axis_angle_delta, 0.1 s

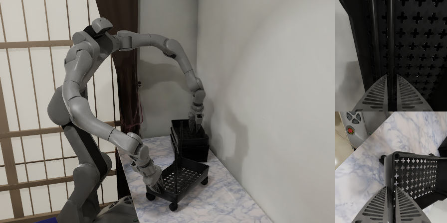R 436 -233 102, 13 49 -86, 22 83 51, 18. L 416 475 133, -17 30 -94, -88 -47 0, 21. Camera 972 -1612 1061, -32 88 -34, 94 34 0

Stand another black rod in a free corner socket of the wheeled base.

right position: 0.0 0.0 0.0; rotation: 0.12 0.71 0.70 0.1; gripper: 1.5
left position: 0.3 -0.3 -0.4; rotation: -0.69 -0.72 -0.02 0.4; gripper: 2.3
